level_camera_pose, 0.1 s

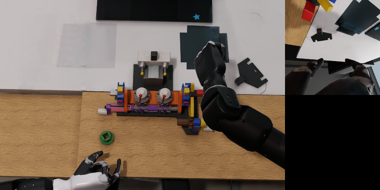R 194 944 433, 49 77 41, -51 -13 85, 41, tips 11 89 164, 11 150 178, -5 100 117, -19 108 113, -38 117 111. L -90 1044 210, 35 31 88, 91 11 -40, 42, tips 10 99 159, 11 162 162, 26 112 111, 34 109 111, 57 108 108. Camera 1117, 0 94 35, 100 0 0
R548736358549577541449487585041t500500500i500500500m500500500r500500500l500500500 L477761302535531588591511460042t500500500i500500500m500500500r500500500l500500500

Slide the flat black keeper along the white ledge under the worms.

R561750360562565544446495584039 L477761302535531588591511460047t500501500
